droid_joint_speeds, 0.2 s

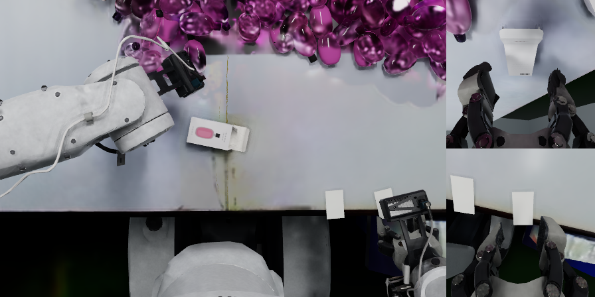R joints -153 -91 115 -142 -77 -28 50, 100 -310 43, 36 8 -93, 24 -97 1, 48. L joints 16 -54 6 -106 22 12 -86, 295 161 72, -9 17 -98, -87 -50 0, 71. Camera 328 -5 863, -12 1 -99, -1 -100 -1

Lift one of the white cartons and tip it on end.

[0.00, 0.00, 0.00, 0.00, 0.00, 0.00, 0.00, 0.60, 0.00, -0.09, 0.02, 0.09, -0.03, -0.01, -0.03, 0.42]
